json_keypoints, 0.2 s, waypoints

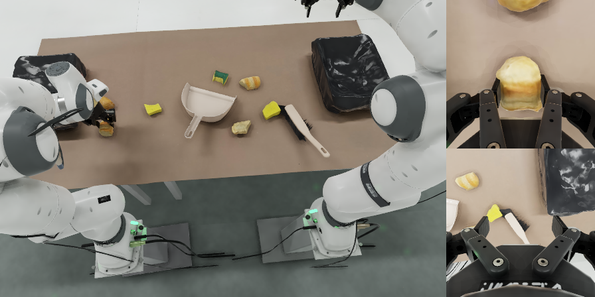R 544 -350 372, -5 -5 -100, -16 -99 6, 88. L 401 461 18, 0 -1 -100, 8 -100 1, 48. Camera -167 13 974, 41 -2 -91, -7 -100 0
{"right": {"points": [550.6, -344.3, 491.4, 553.0, -297.2, 368.7, 535.9, -403.2, 374.8]}, "left": {"points": [401.1, 461.8, 138.4, 403.7, 426.8, 18.8, 398.4, 494.4, 18.1]}}

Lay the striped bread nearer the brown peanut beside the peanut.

{"left": {"points": [402.3, 462.6, 138.7, 402.3, 447.7, 18.8, 400.1, 475.5, 18.6]}}
